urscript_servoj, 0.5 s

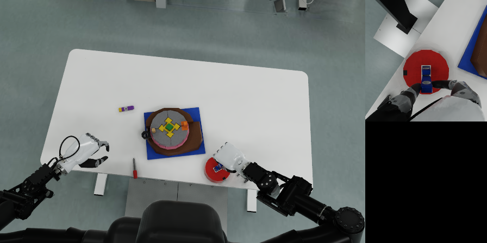R joints 76 -64 -10 120 -103 6 -8, 313 -165 96, -11 17 -98, 83 56 1, 15, tips 10 131 185, 14 168 205, -4 127 155, -24 136 149, -45 144 144. L joints -51 93 5 -117 84 30 -21, 299 249 178, 8 -79 -61, 97 -9 24, 15, tips 15 111 199, 12 162 213, 23 124 157, 41 135 149, 59 146 140. Camera 66 -23 1223, 34 1 -94, 9 -100 2
servoj([1.3186, -1.1251, -0.1805, 2.0913, -1.7936, 0.1006, -0.1385]) # right
rq_move(216) # right
set_thumb([0.010, 0.131, 0.185]) # right
set_index([0.014, 0.168, 0.205]) # right
set_middle([-0.004, 0.127, 0.155]) # right
set_ring([-0.024, 0.136, 0.149]) # right
set_little([-0.045, 0.144, 0.144]) # right
servoj([-0.8983, 1.6282, 0.0897, -2.0469, 1.4606, 0.5317, -0.3638]) # left
rq_move(216) # left
set_thumb([0.015, 0.111, 0.199]) # left
set_index([0.012, 0.162, 0.213]) # left
set_middle([0.023, 0.124, 0.157]) # left
set_ring([0.041, 0.135, 0.149]) # left
set_little([0.059, 0.146, 0.140]) # left

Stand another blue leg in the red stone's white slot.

servoj([1.2730, -1.0896, -0.2008, 2.0595, -1.8308, 0.0568, -0.1522]) # right
rq_move(255) # right
servoj([-0.8534, 1.7816, 0.1484, -2.0230, 1.5652, 0.6821, -0.3230]) # left
rq_move(203) # left
set_thumb([0.016, 0.112, 0.199]) # left
set_index([0.012, 0.161, 0.213]) # left
